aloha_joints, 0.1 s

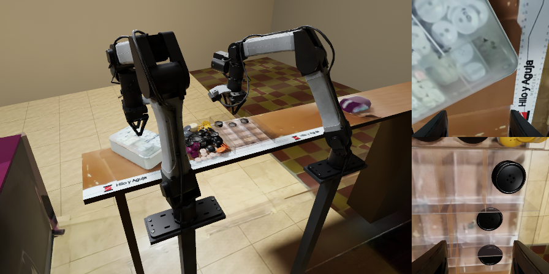R joints 30 122 106 -69 1 -61, 377 -63 101, 8 3 -100, 100 1 8, 50. L joints 10 98 83 -76 0 100, 300 327 142, -1 0 -100, -100 0 1, 47. Camera -449 403 578, 77 -33 -55, -39 -92 0
[0.170, 1.707, 1.451, -1.328, -0.003, 1.744, 0.48, 0.517, 2.128, 1.853, -1.210, 0.013, -1.070, 0.51]

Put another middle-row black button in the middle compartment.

[0.170, 1.707, 1.451, -1.328, -0.003, 1.744, 0.49, 0.611, 2.184, 1.940, -1.260, 0.012, -0.959, 0.51]
